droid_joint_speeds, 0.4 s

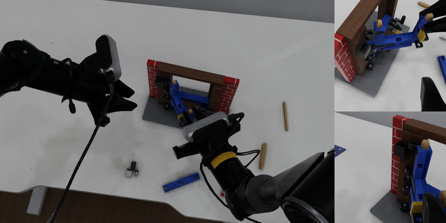R joints 50 113 -28 18 -64 -3, 309 -29 166, 79 52 -33, 55 -84 0, 16. L joints -12 91 -52 -57 49 92, 296 99 240, 15 -70 -70, -93 -34 14, 24. Camera 5 -17 886, 39 5 -92, 13 -99 0

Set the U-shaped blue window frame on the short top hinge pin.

[-0.01, 0.02, 0.00, -0.04, -0.02, 0.00, 1.00, 0.00, 0.00, 0.00, 0.00, 0.00, 0.00, 0.75]
